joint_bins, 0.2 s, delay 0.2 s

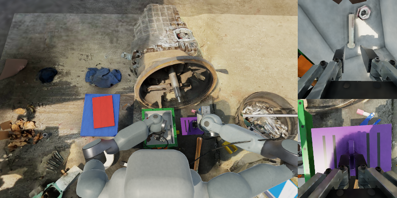R joints 0 26 -69 111 120 -25 47, 399 -248 220, 26 5 -97, 7 -100 -4, 8. L joints 31 -77 39 -73 -145 -33 -67, 349 -52 65, -6 -16 -99, 95 -32 -1, 29. Camera 7 17 1583, 38 1 -93, 2 -100 -1

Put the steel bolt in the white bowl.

128 128 128 128 128 128 128 0 131 126 125 131 132 131 128 74
